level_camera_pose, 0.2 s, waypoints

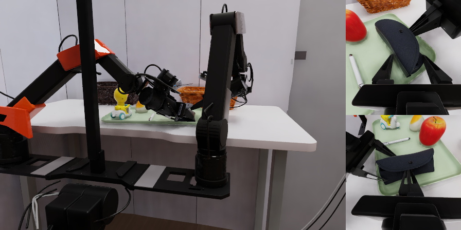R 76 161 893, -82 48 33, 38 1 92, 0. L 36 183 852, 57 46 68, 77 -2 -63, 72. Camera 210, 0 21 98, 100 0 0
R519540473418548533538501592000 L509546463557546568577498437072

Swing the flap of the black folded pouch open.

R516537474418547532537500593000 L509547463557547568577500436071
